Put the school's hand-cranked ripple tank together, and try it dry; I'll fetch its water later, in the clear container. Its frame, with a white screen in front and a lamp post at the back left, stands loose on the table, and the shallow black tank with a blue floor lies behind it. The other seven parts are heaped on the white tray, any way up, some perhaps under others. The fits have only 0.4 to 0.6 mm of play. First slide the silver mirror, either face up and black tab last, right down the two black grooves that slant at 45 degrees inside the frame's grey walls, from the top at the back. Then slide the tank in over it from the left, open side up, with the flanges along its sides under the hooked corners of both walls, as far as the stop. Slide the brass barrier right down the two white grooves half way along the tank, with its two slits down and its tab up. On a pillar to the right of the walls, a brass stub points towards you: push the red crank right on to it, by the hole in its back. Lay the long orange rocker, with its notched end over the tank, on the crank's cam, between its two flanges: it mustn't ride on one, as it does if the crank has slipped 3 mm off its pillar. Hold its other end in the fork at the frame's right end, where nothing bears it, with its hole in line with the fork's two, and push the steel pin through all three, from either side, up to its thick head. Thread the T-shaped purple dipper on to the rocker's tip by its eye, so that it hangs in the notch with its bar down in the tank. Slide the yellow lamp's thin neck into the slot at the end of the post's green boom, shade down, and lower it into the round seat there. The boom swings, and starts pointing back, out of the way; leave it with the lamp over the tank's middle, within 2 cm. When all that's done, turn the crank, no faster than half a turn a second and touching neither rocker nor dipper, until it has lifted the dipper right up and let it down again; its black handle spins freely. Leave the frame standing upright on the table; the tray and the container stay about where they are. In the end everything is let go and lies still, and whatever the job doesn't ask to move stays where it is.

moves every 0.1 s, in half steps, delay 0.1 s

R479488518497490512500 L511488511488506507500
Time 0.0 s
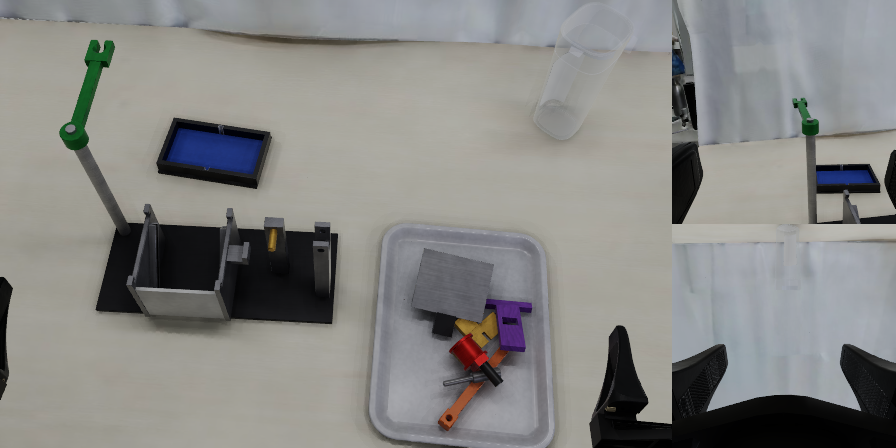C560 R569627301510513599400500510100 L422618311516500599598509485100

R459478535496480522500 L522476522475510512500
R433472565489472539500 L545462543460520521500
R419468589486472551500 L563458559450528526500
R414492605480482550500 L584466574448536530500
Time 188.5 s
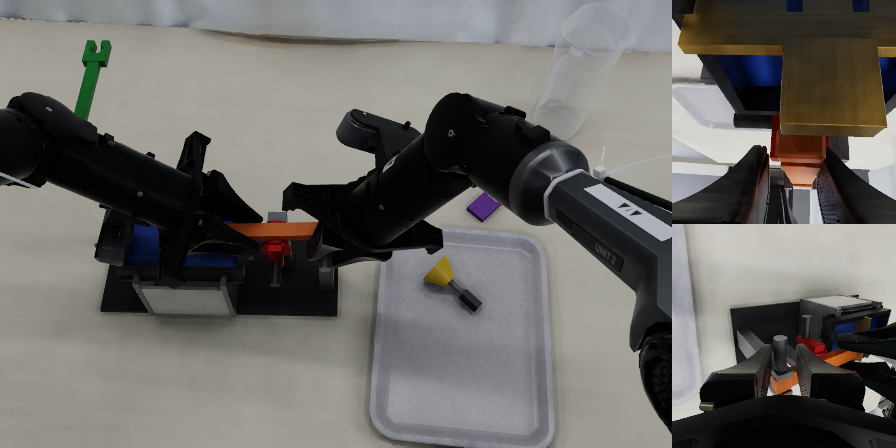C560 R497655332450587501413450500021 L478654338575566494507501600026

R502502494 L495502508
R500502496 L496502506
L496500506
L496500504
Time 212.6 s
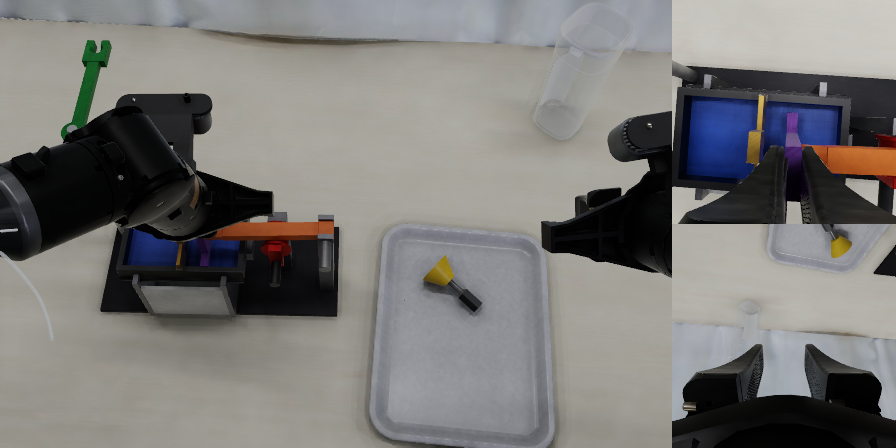C560 R557623328493574566401501489036 L465647340498593536600502501008

hold
hold
hold
hold
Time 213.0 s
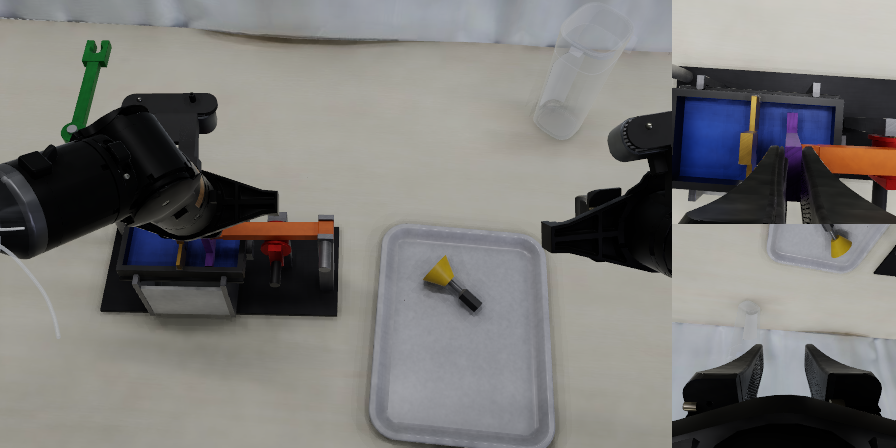C560 R557623328493574566401501489036 L467647340499593536600501500008

hold
L500500502498500502494
L502502504496502502494
L504502506496504500494
L506500506496506500494
L508500505498508500494
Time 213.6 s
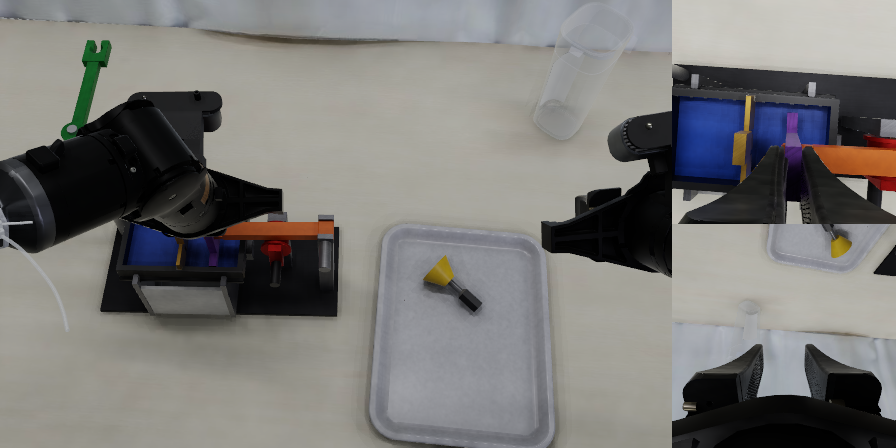C560 R557623328493574566401501489036 L468647340499594534600501500008

L508500503498506502494
L506502502
L504502502
L502502502
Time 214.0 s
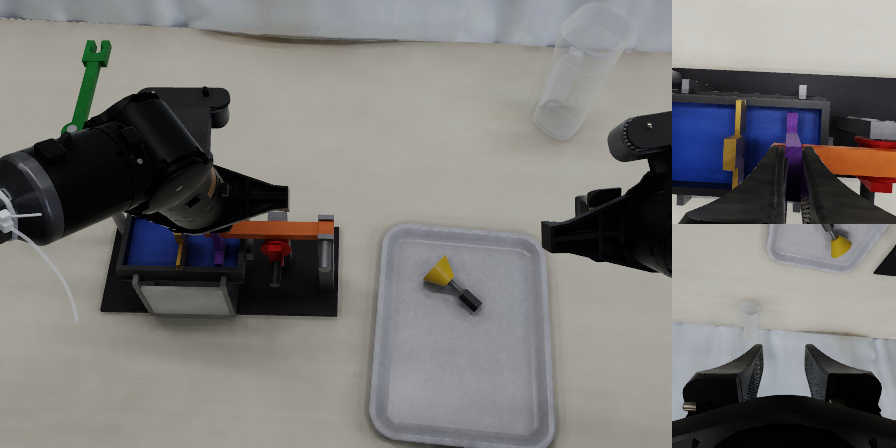C560 R557623328493574566401501489036 L469647341500594534600501499008

L502502500
L502502500
L504504498
L502502500
L498502500
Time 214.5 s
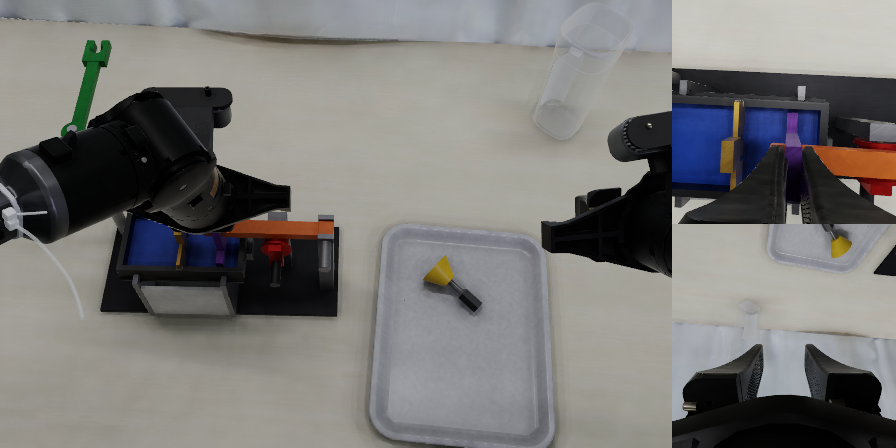C560 R557623328493574566401501489036 L469648341499594533600501499008

hold
L496502500
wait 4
L498502500502502500514
L500500500502502500511
L500500500502502500508
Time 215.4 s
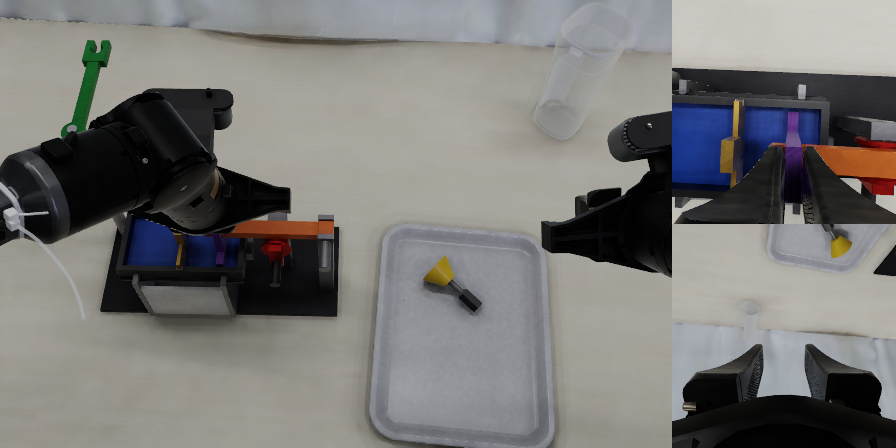C560 R557623328493574566401501489036 L469648341499594533600502498014

hold
hold
hold
L500496502
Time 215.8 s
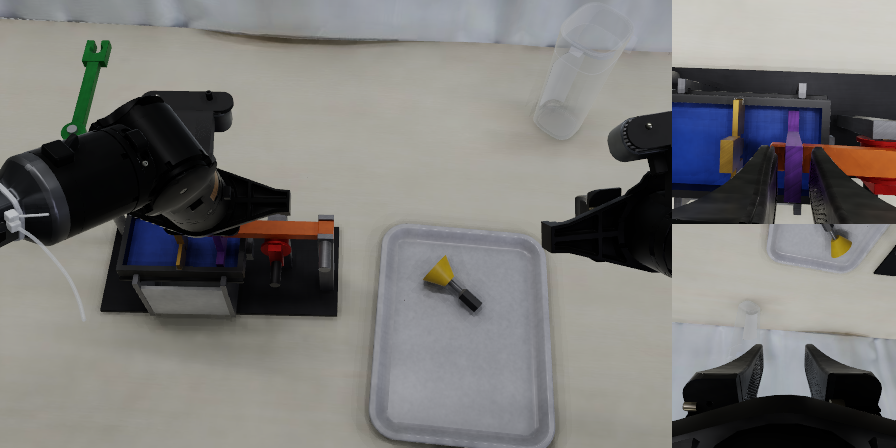C560 R557623328493574566401501489036 L469649341499594533600502498018

hold
hold
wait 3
R483524515489488493500 L502490494
R466546531481476487500 L503478488
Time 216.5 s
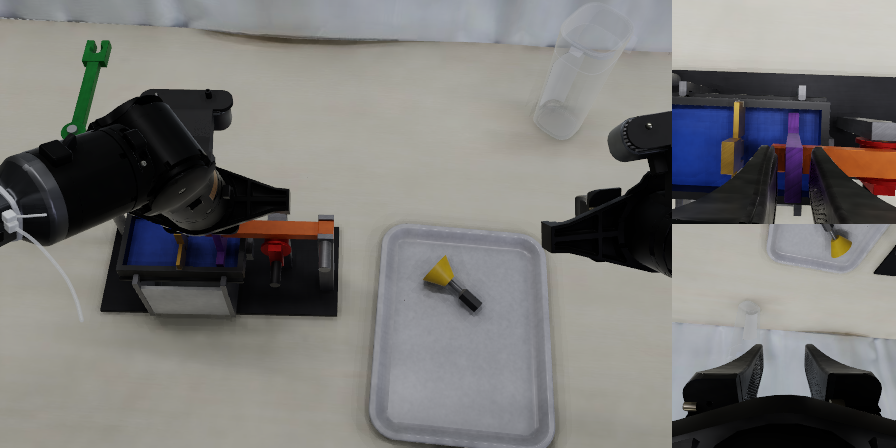C560 R557623329493575566401501489036 L469648341500594534600501497018

R443580546470462480506 L501458482
R428606552462450477506 L500444474
R423624546460446477508 L507450485492510499500
R423628538460444477505 L514464499486522497500
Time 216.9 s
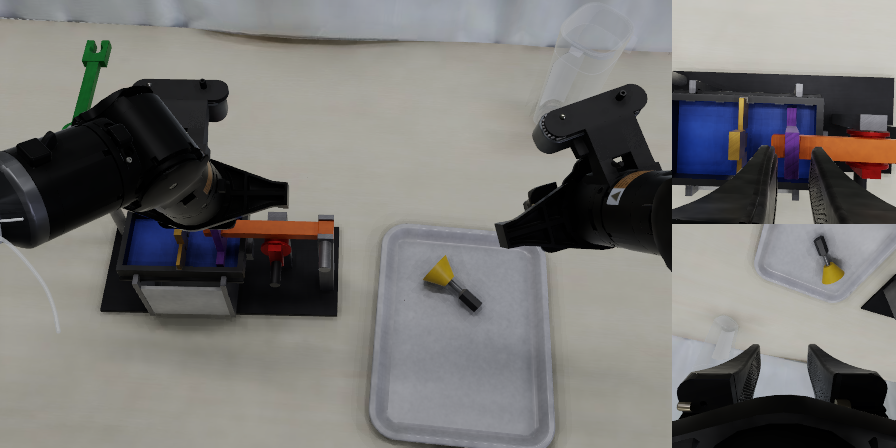C560 R549637336490585551405507468042 L469642340500594535600501496018

R424634524460446479506 L529470514481542493500
R425636514462446481500 L538468523479556488500
R436620503469452484505 L546470527481566485500
R448604496473458488500 L552470526485572481500
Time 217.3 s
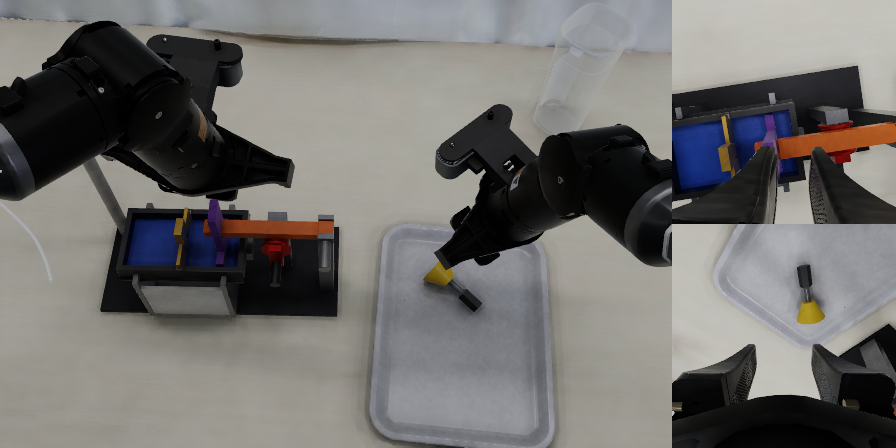C560 R538656341488594531418508444048 L473636342510595529598497478018

R461574493479470492500 L560486519488574477500
R471554492483478493500 L565504515492576475500
R481530491490486497500 L571526513496574472500
R489514491494492498500 L577538512498574470500
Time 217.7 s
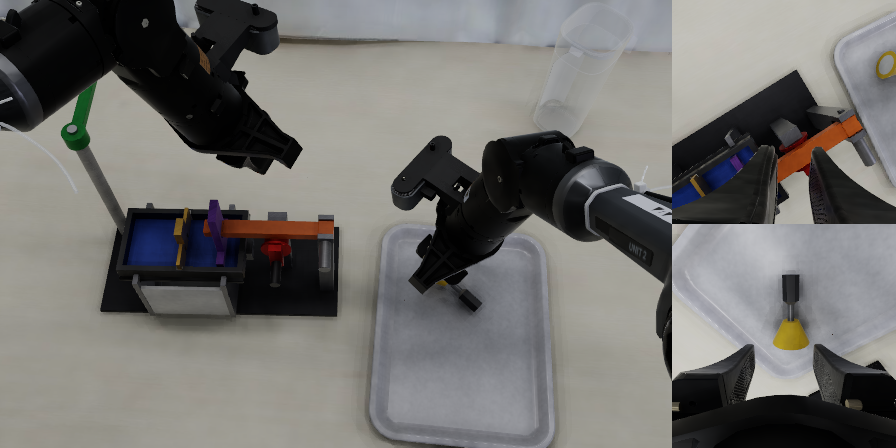C560 R531672341489598516431504428051 L483632348533593514577483438018

R493504492 L577540516505570465500
R493502492 L578538524511568461500
R493502492 L575532534519562456500
R493502492 L573528542525558454500
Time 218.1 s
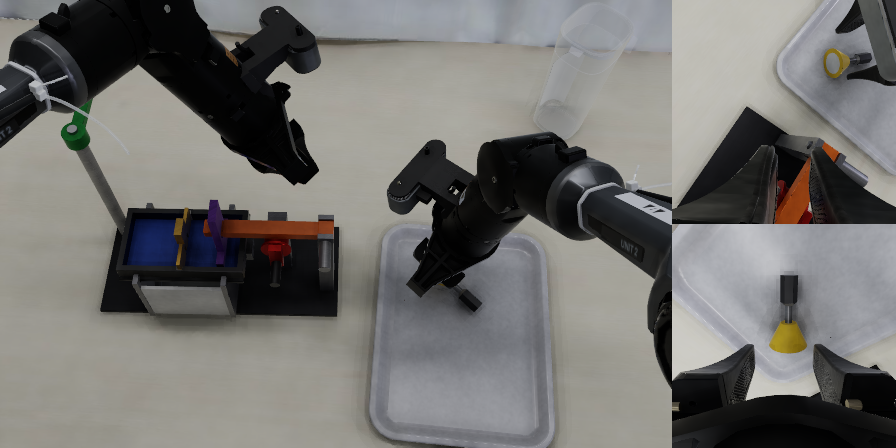C560 R531672341489598515432504427051 L492639349549587501548474416018

R498502494 L561522541527546456500
R498502496 L551516540525538460500
L537510533520526468500
L528506528516518477500
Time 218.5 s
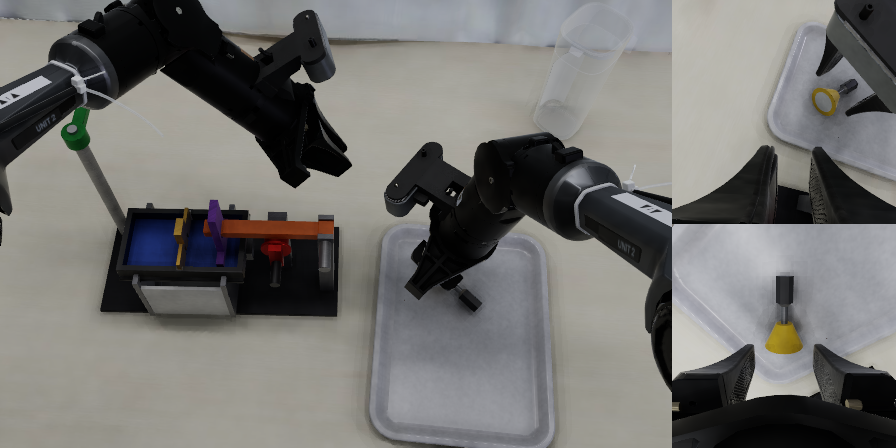C560 R530673340489598514433503426051 L502644356568573494513480403018

L517502517509508485500
L513498509503504490500
L508496505500500494500
L506498504
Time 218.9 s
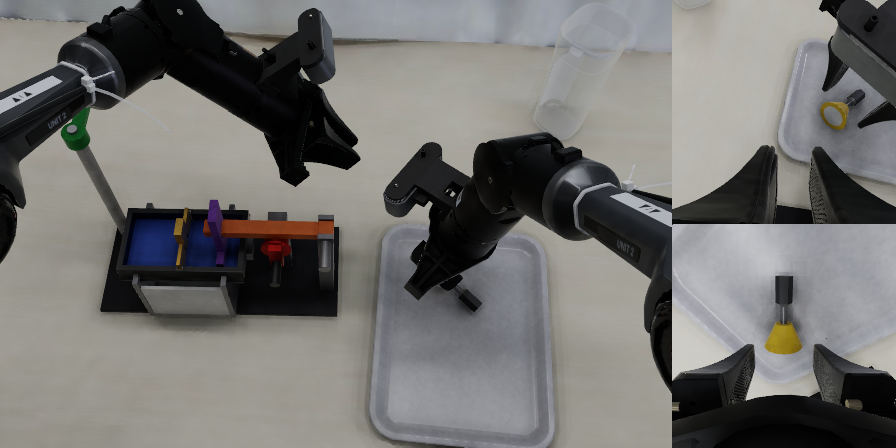C560 R530673340489598514433503426051 L504645358572569495506486401018

L506500504
L506498504
L504500504
hold
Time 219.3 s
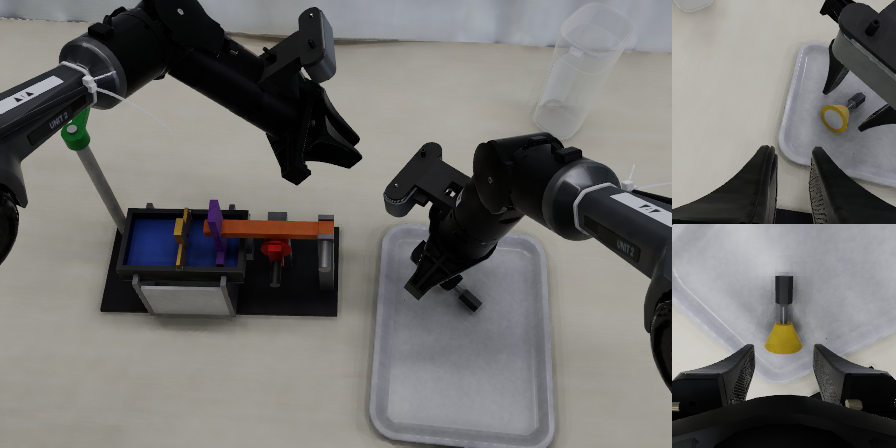C560 R530673340489598514433503426051 L505645359573568495506485401018

hold
hold
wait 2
R498514504
R496528506500502498500
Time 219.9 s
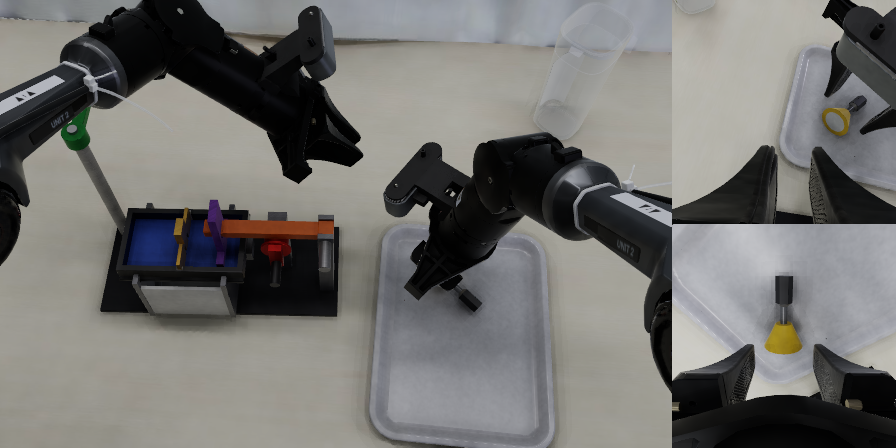C560 R530673340489598514433503426051 L505645359574567495507485401018

R495542508
R493546513
R495536512
R497526510
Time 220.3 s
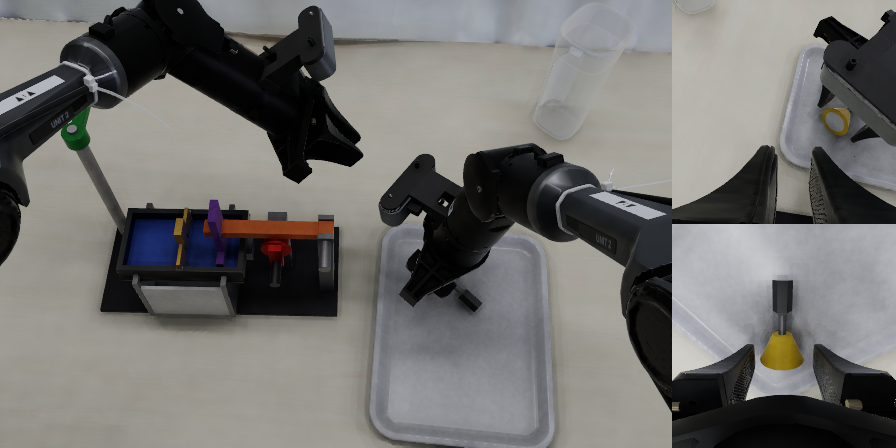C560 R529679341490599512433502426051 L505645359574567495507485401018

R499516508
R500512506
R500508504
R500504504
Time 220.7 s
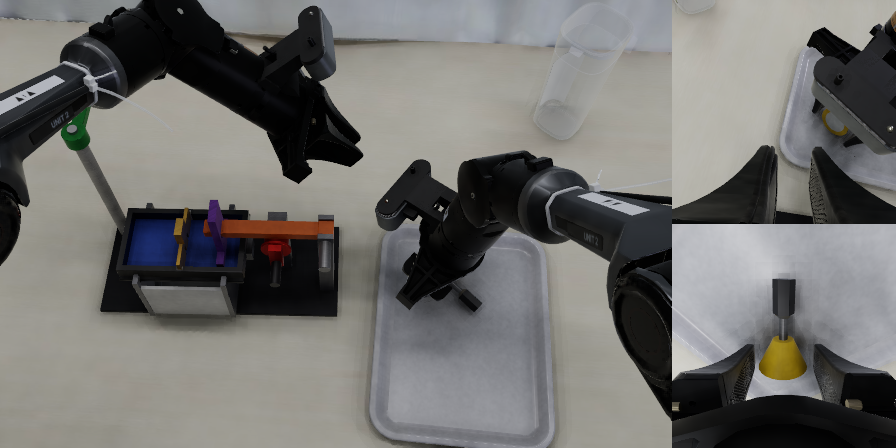C560 R529682341490599513433503426051 L505645359574567495507485401018

hold
hold
hold
hold
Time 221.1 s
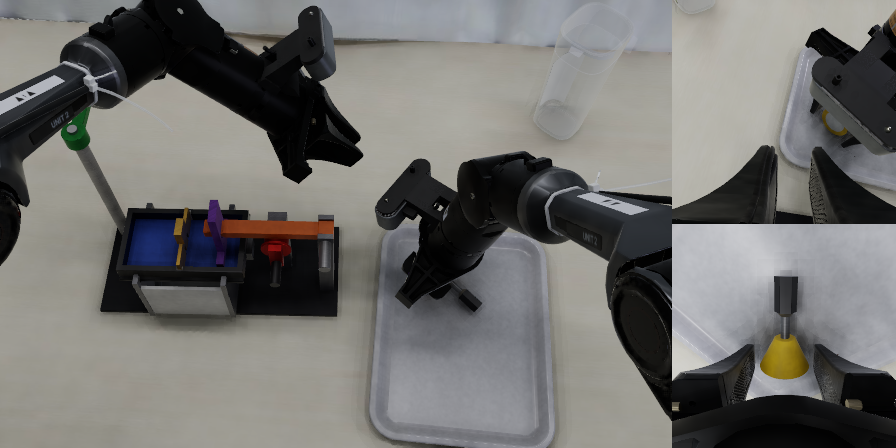C560 R529682342490598514433503426051 L505645359574567495507485401018

R502504498
R502504496
R502502496500500500476
R500502498500500500476
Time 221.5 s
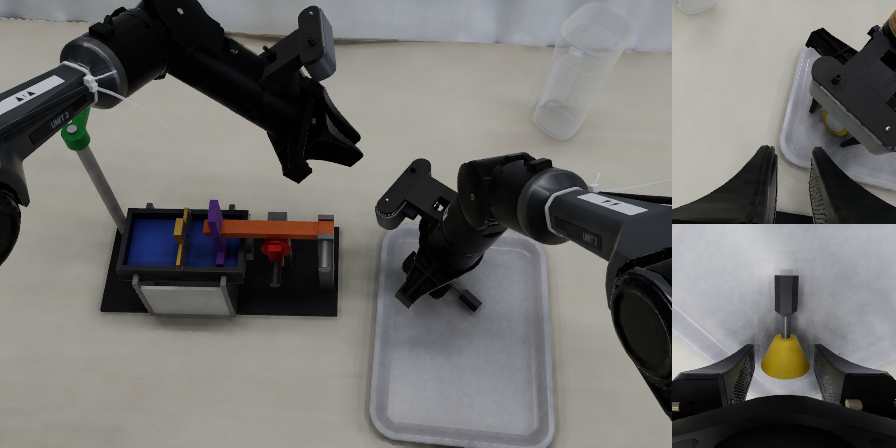C560 R529682342489598514433504426051 L505645359574567495507485401018

R500500498500498500486
R500500500500500500488
R500500500500500500488
R500500500500500500488
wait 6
R500488500 L492480505505496492500
R500476500 L485460511513492483500
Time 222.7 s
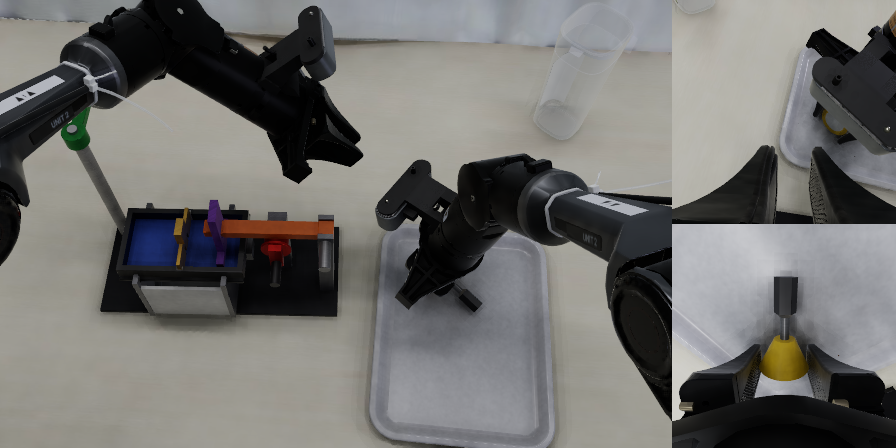C560 R529683342490598514433503426039 L505645359574567495507485401018

R500460500 L479430512520492478500
R500444500 L479404512528492478500
R496436506500512506490 L492390497529498482500
R493436513499524512490 L503388482525504486500
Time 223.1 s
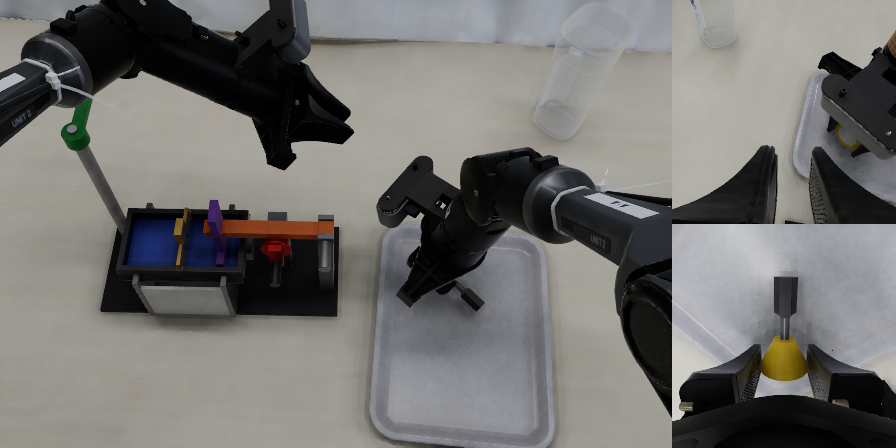C560 R529679341489599513432502427039 L502635361581559504509494401018

R487448517495538518490 L506390473523508490500
R483460519494548523490 L506392467521510492500
R480468522492552525490 L507390461521508492500
R480468522490554525490 L506392453520508494500
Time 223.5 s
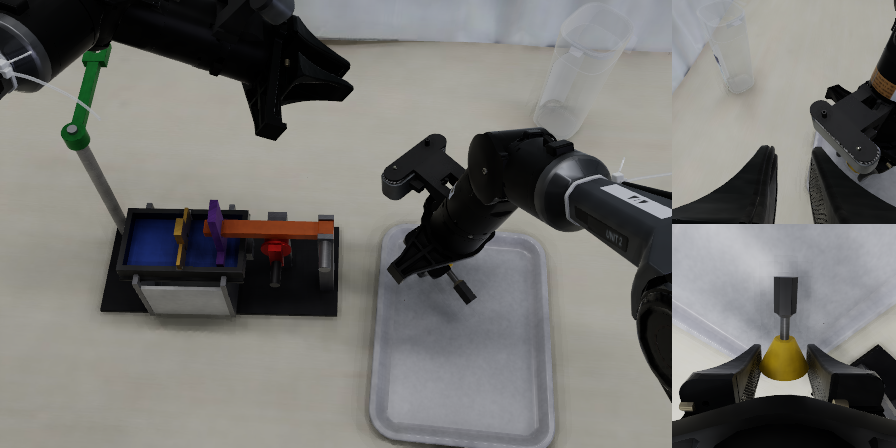C560 R527674342485598512422496438039 L502620360584553510509505401018

R478468524490554527490 L504434470506488500500
R480470522488554527490 L501476486492470503500
R480470524486552527490 L496518504482456505500
R478472524486552527490 L493542519480448506500
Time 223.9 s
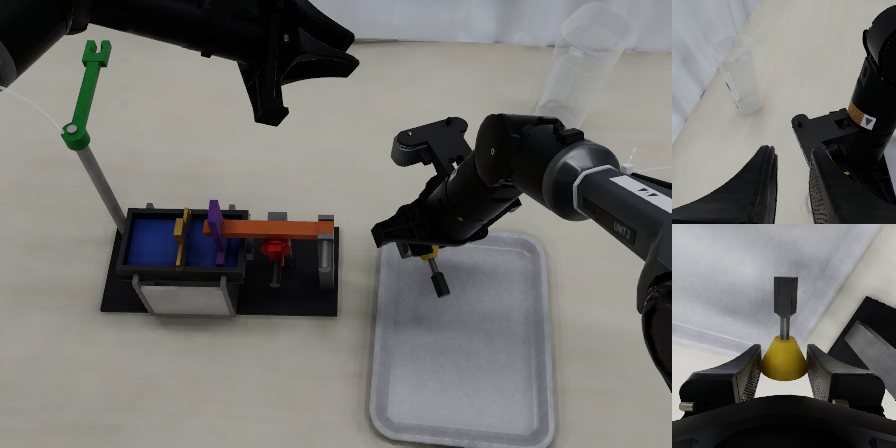C560 R523670345475596513408481467039 L503607356584551519515510402018

R478470524484552527490 L488548523480446504500
R478470524484552529490 L484544521484446501500
R480468526482550529490 L479536518488446497500
R480468526482550529490 L477532516490444495500
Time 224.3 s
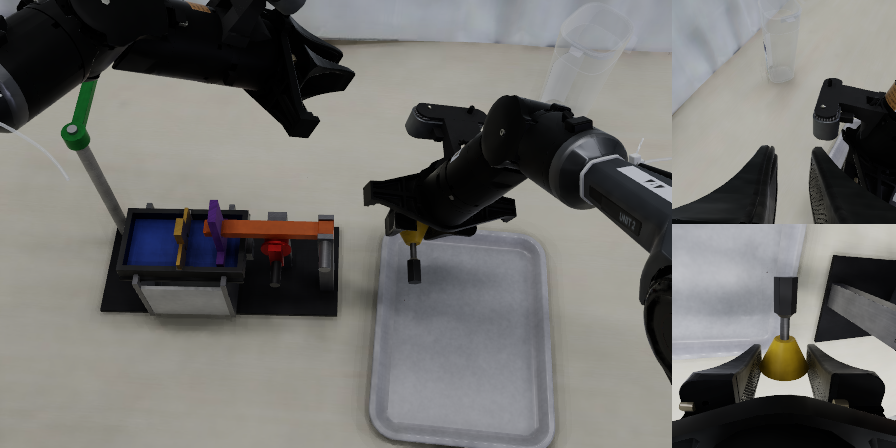C560 R520667347466593514406466496039 L501616360574557536543500410018

R480466528482548529490 L473526514493444488505
R478464528482548529490 L471520510497444486505
R480462528480546532490 L468510506502448480500
R480462530480546532490 L468504502504448476500
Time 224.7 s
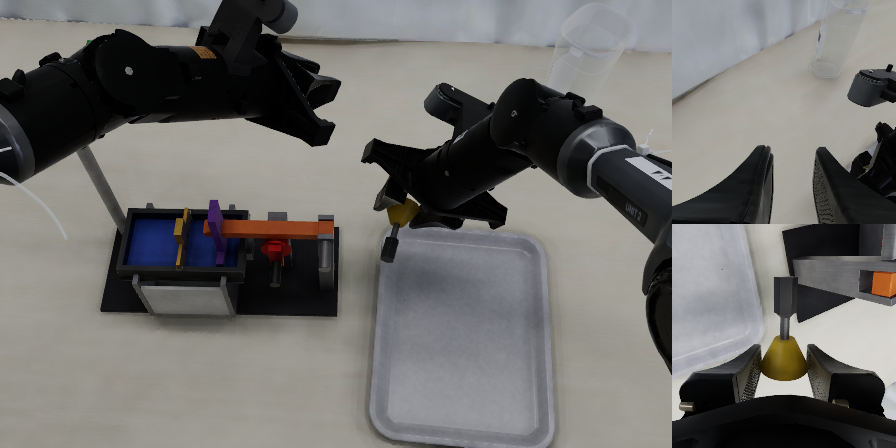C560 R516663351457589516415454525039 L497622362563556554569493428022

R480460528479546534490 L469492494510454471500
R480458528479546534490 L471484488511456463500
R476460524477544534490 L474474478515462459500
R474460522477542534490 L478468472518468452500
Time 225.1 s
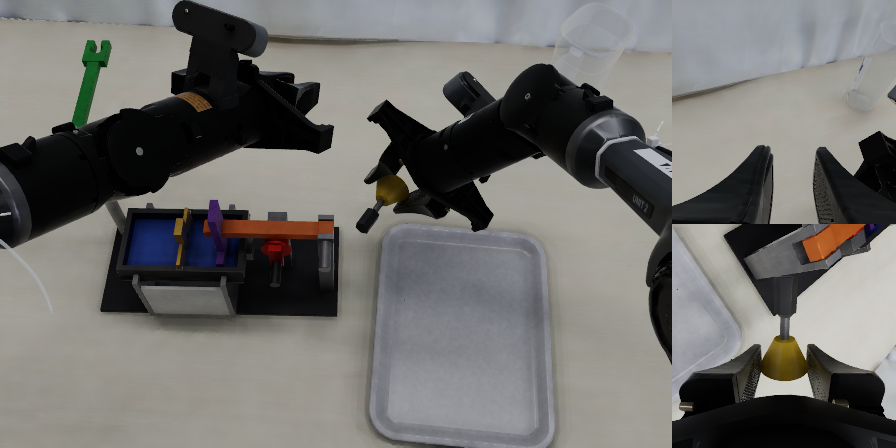C560 R513659354447583519433446551039 L491623362553546572584483449022

R465464515475540536490 L479480463516476451500
R459466511475538536490 L477494458512480447500
R456470507473538538490 L477518464505486456500
R454472504473536536490 L480532469499490466500
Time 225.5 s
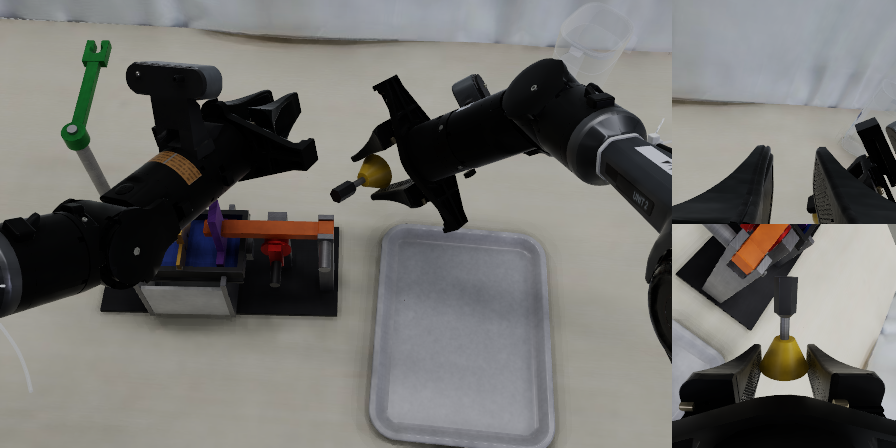C560 R508655356438576521457445571039 L486624357549529582585464462022

R456476499471536536490 L486528477498496476500
R458478499469536537490 L492526481497498484500
R462478503469536537490 L499516486499502492500
R464478505469536535490 L503508490
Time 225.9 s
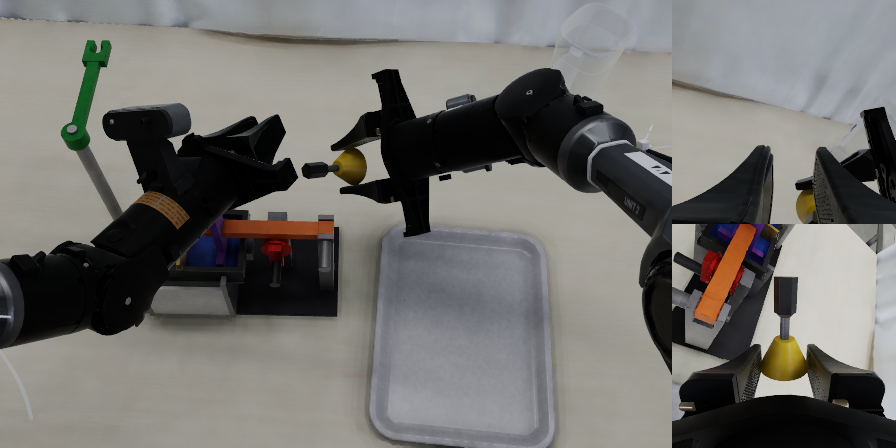C560 R500652356429567523483452586039 L483628354548524584581452467022

R466478507469536535490 L505502492
R468480506467536535490 L505502492
R472480506467536535490 L503502492
R472480506465534535490 L503502492
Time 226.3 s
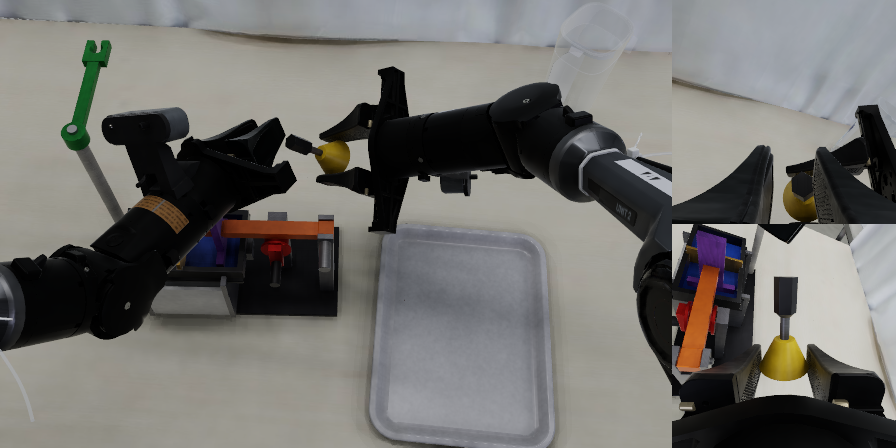C560 R496649357424558528509467594039 L483629354549524584581452467022

R477480508468530531490 L504502494
R481480508474526528490 L504500496
R486486505480520522490 L504500498
R490488505485514517490
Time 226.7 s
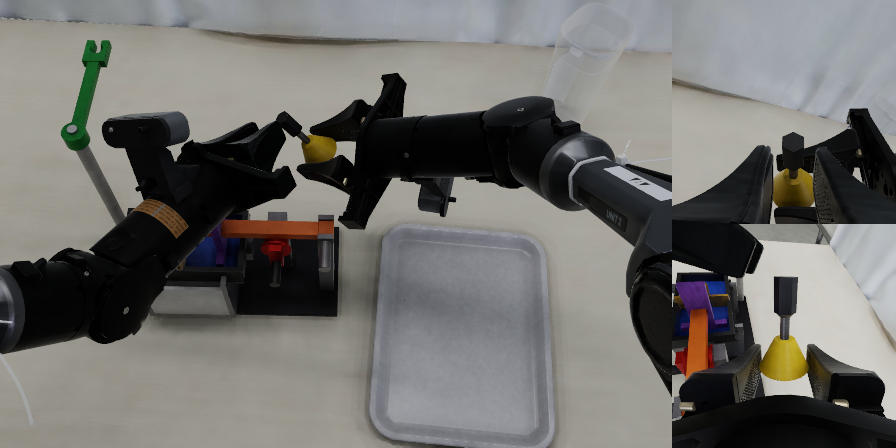C560 R492647358421552532528485595039 L483629353550523584581452465022

R494490504493508511490
R496492502496504506490
R496494500
R496494500
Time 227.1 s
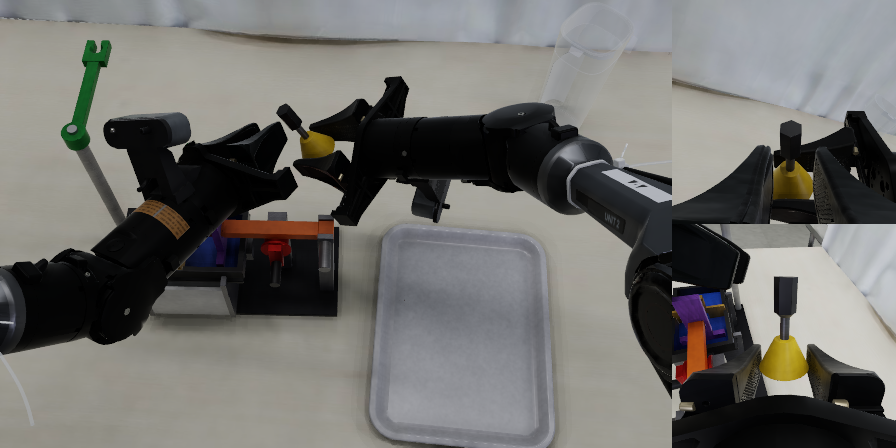C560 R491646358420550534533490594039 L484629353550523584581452465022

R496492500
R496492500
R496494498
R496494498
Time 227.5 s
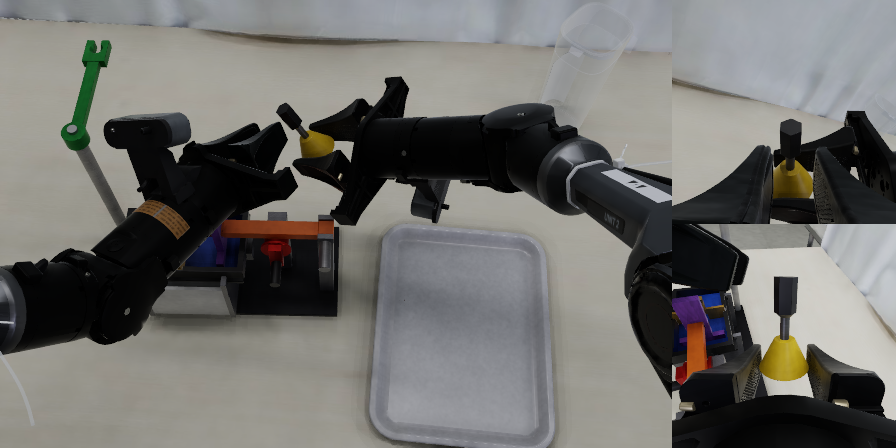C560 R491646358420550534534490594039 L484629353550523584581452465022

R498496498
R498496500
hold
hold
hold
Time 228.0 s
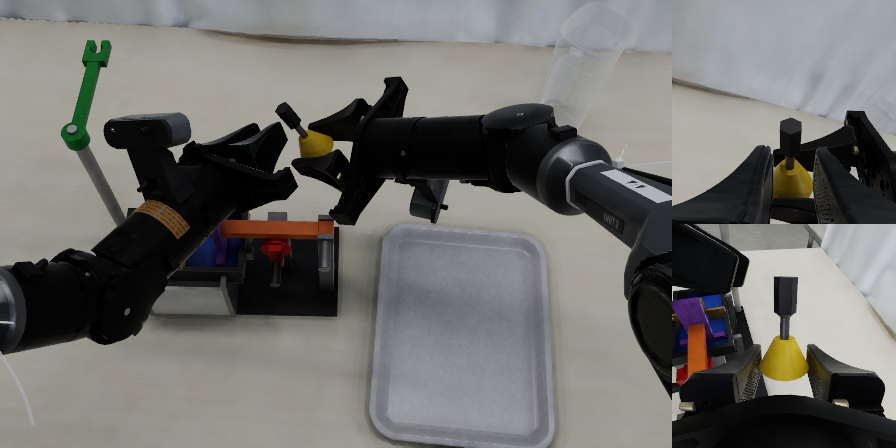C560 R491646358420549534534491594039 L484629353550523584581452465022

hold
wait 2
L505502514500500498500
L510504529502500496500
L515504541
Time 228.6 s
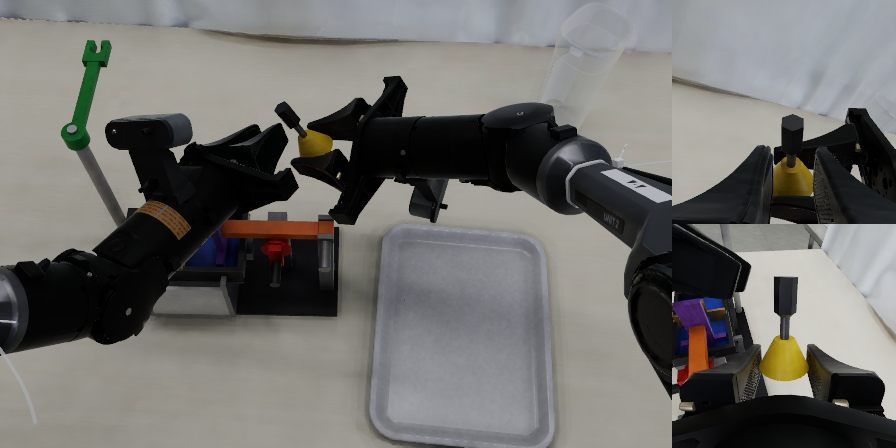C560 R491646358420549534534491594039 L484630353550524583581452465022

L520500547
L515496537
L510494527
L506494520
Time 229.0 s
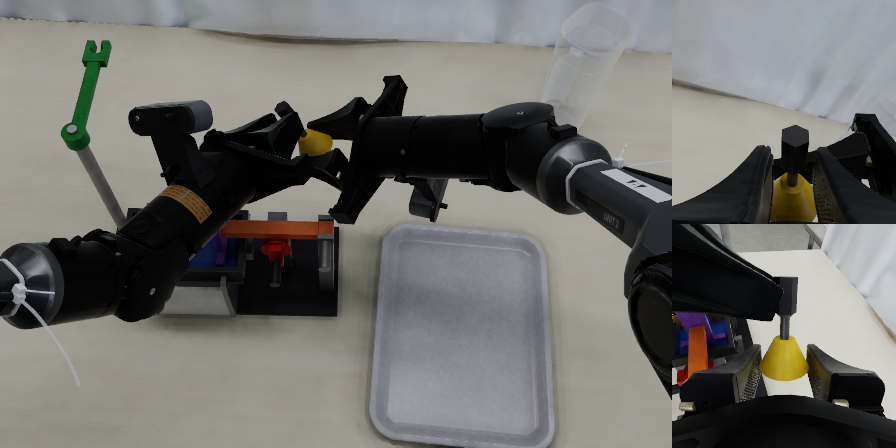C560 R491646358420549534534491594039 L487632358551523583580451465022

L503492518
L501492514
L499492510
L497492508
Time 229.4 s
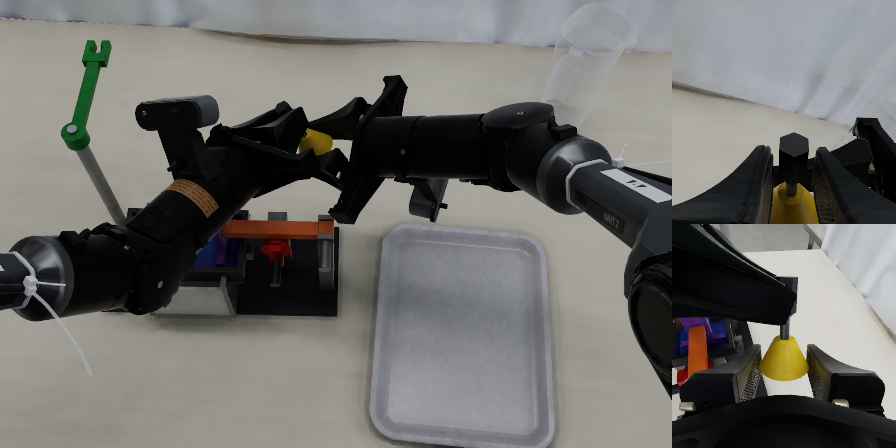C560 R491646358420549534534491594039 L488632360551523583580451465022

L497492508
L498492506
L500496504
L500498502500500500484
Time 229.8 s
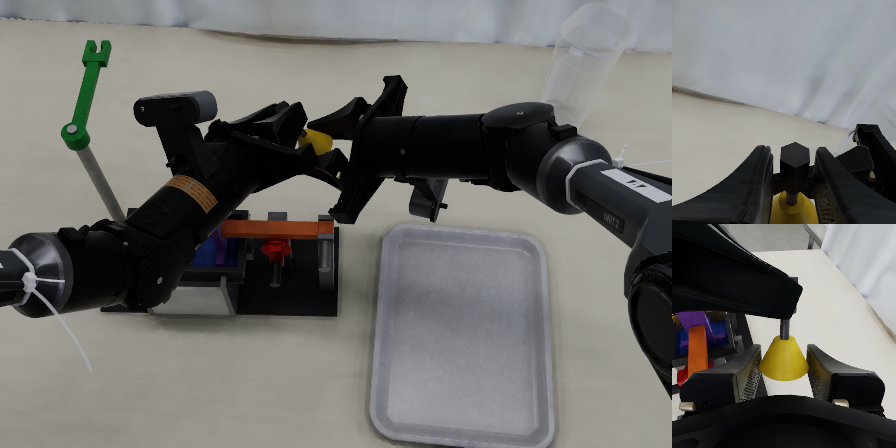C560 R491646358420549534534491594039 L488631361550522584580451465022

L500500500498500500484
L500502500498500500492
L500502500498500500493
L500502500498500500493
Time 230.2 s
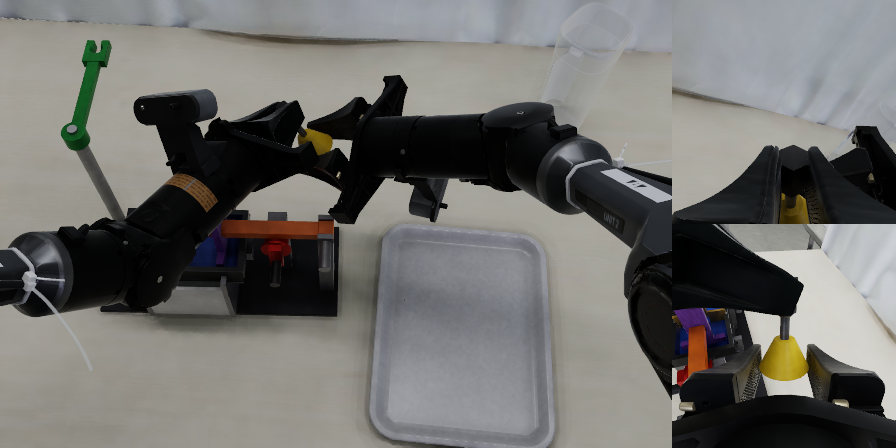C560 R491646358420549534534491594039 L488631361550522584580451465014

hold
hold
hold
hold
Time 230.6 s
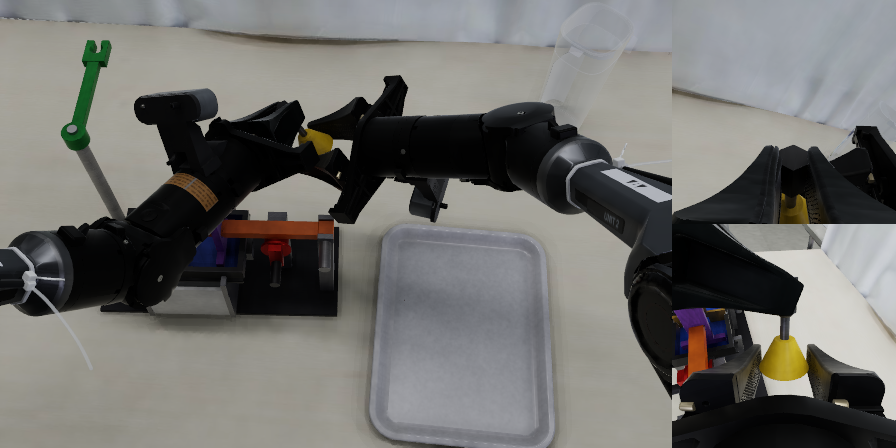C560 R491646358420549534534491594039 L488631361550522584580451465014

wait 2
R500500498500500500514
R500500500500500500511
R500500500500500500508
hold
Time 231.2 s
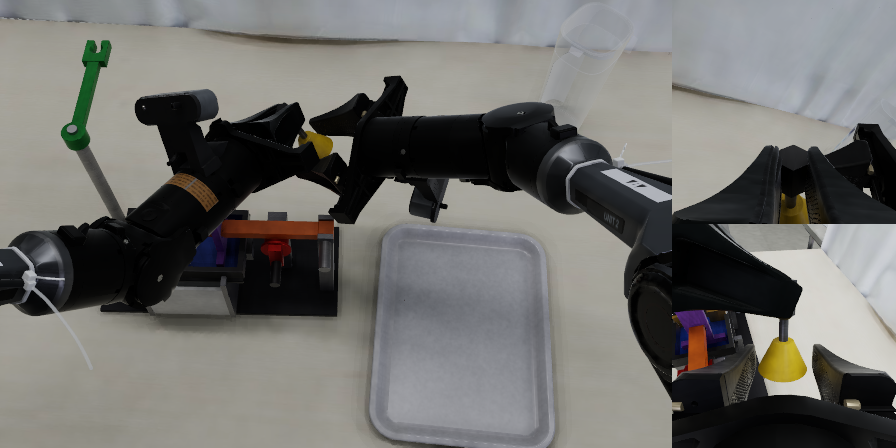C560 R491646358420549534534491594049 L488632361550523583580451465014

L500496500
L498496500
L498496500
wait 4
R514492495 L500498500
R527484490 L500500500
R547474482
R560468473
R554476470509494489500 L494496525500502506490
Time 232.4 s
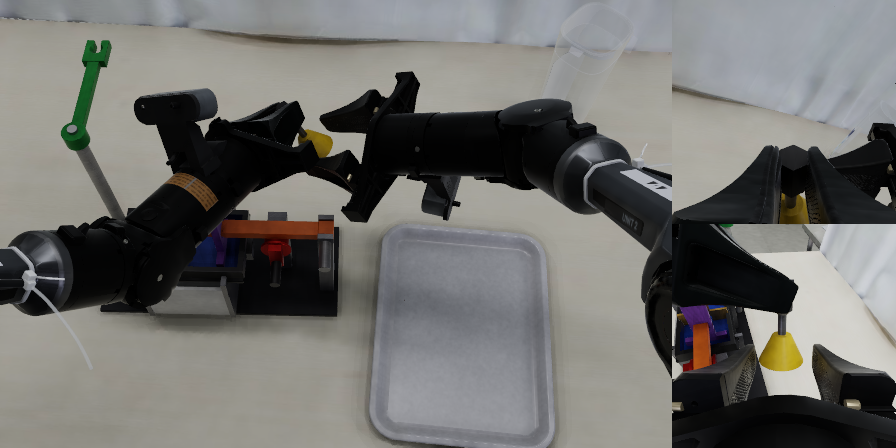C560 R495643357419548534534490594049 L488631361550522583580451465014

R542484467520486478500 L486488551501506512490
R539490461533476465500 L464482583502508524490
R545492454543468455500 L446486600500506532490
R555494456550464448500 L424494602499502540490
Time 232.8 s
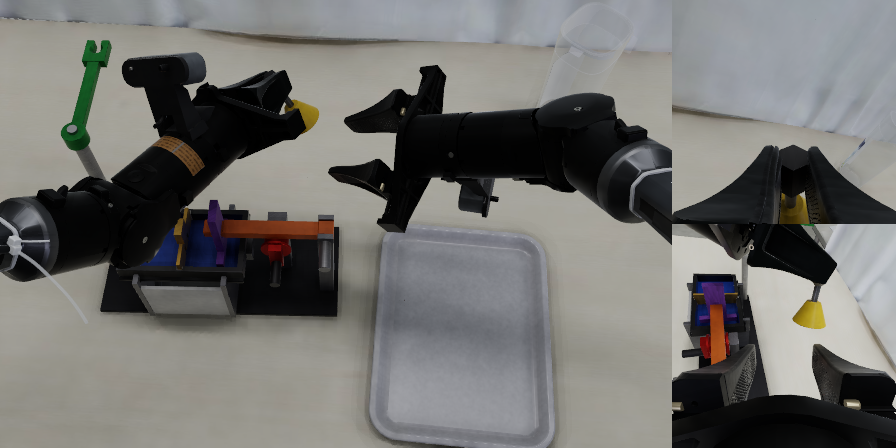C560 R501639352422553533523476594049 L484627370550523583582457463014

R561494457552464446500 L409500597497496542490
R567496463552464444500 L396502586497490542490
R569496465552464444500 L390502581497486540490
R572494468552464442500 L379508566499486538490
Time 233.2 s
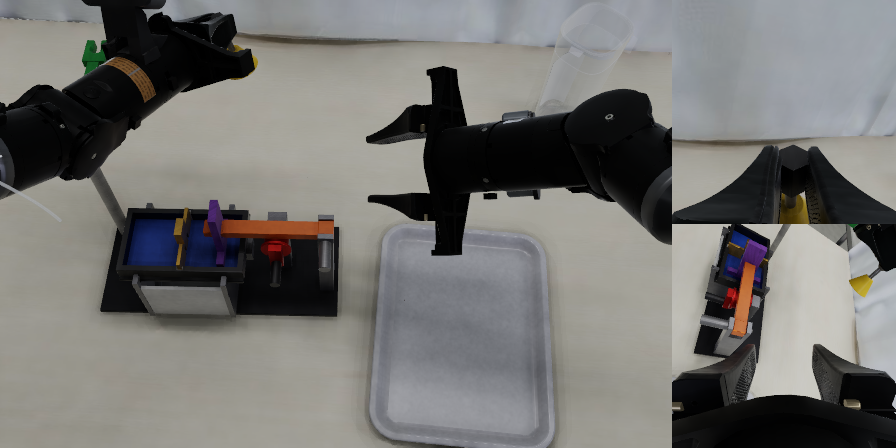C560 R508637345429563532497452587049 L471625385544531584589473463014

R574494470552464442500 L370514554501484536490
R576492472550464440500 L366524528506488532490
R578492474550464440500 L362530511510490529490
R580490476547464438500 L401528494510494521490
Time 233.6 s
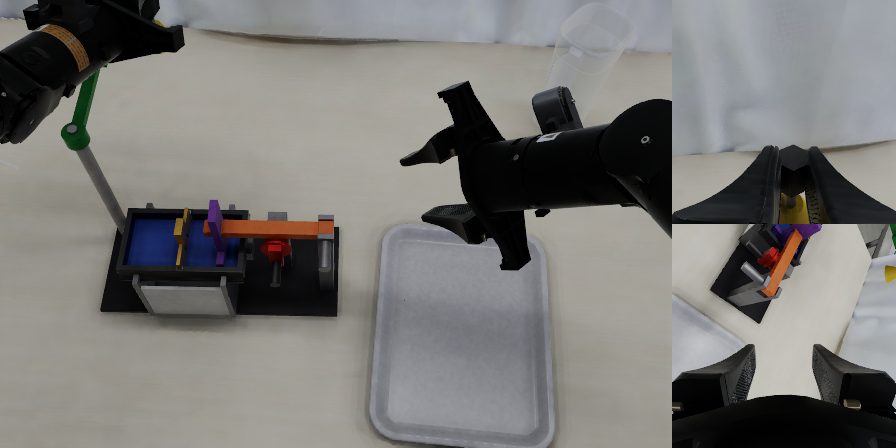C560 R520635339444574537457436564049 L447626394529536589596493472014

R583488478547464438500 L442516482507498513490
R583486480545464436500 L485500483505502508490
R583484482545464436500 L503490486
R585480481543464434500 L503490492
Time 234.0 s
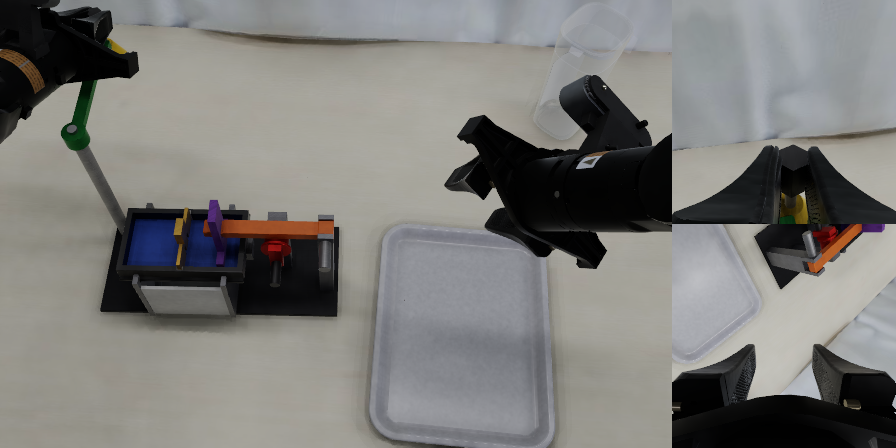C560 R532632334460580545427443536049 L437630392525536590596501473014

R585476481543464433500 L502492496
R585472483541466431500 L502494498
R583470484539466431500 L502494498
R573472486533470439500 L502494498
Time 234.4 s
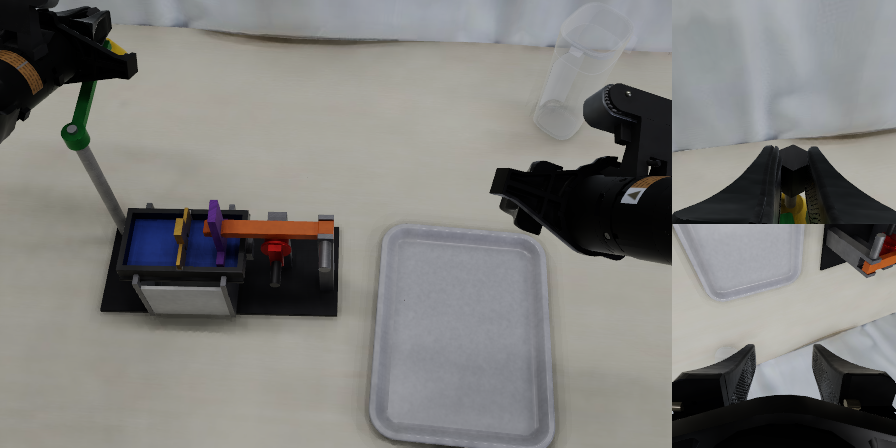C560 R545628330477580555406468508049 L437630392525535590596501473014

R563474489528474446500 L502494498
R548480494523482458500 L502496500
R536484497518488469500
R522490500513492481500
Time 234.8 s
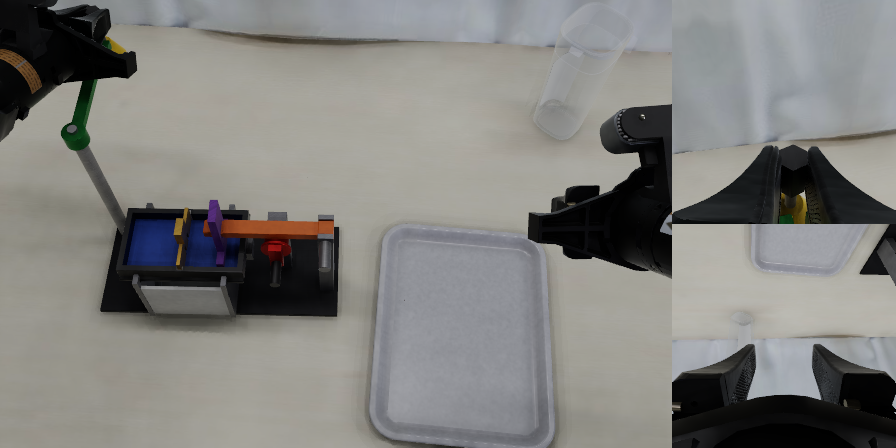C560 R554624328490577563401494492049 L437629392525535590596502473014

R512492503509496489500
R508494505508498495500
R506496506506500498500
R504496506506500498500
